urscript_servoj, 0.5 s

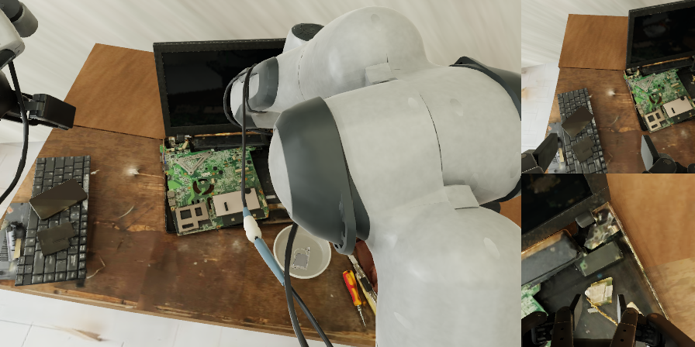R joints 29 32 -14 -112 13 143 21, 591 -75 40, -1 0 -100, -27 -96 0, 45. L joints 8 -65 5 -163 -2 127 11, 345 287 386, 48 -1 -88, 0 -100 1, 89. Camera 4 -22 845, 55 0 -83, 11 -99 8
servoj([0.4980, 0.5666, -0.2472, -1.9628, 0.2228, 2.4903, 0.3705]) # right
rq_move(128) # right
servoj([0.1382, -1.1262, 0.0820, -2.8510, -0.0303, 2.2122, 0.1918]) # left
rq_move(2) # left

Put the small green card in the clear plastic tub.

servoj([0.4906, 0.5965, -0.2408, -1.9388, 0.2278, 2.4971, 0.3682]) # right
rq_move(130) # right
